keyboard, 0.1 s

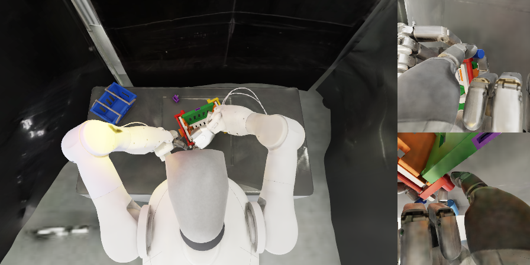R -6 1123 319, -26 96 12, 83 16 53, 16, tips -45 -81 196, -43 -105 196, -25 -77 96, -5 -80 91, 13 -87 82. L -68 1112 299, 59 73 -33, -48 65 59, 10, tips -40 86 191, -41 104 192, -25 77 98, -4 79 93, 14 85 83. Camera 1210, 0 95 32, 100 0 0

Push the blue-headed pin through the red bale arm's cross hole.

R> x16 L> d1 x10
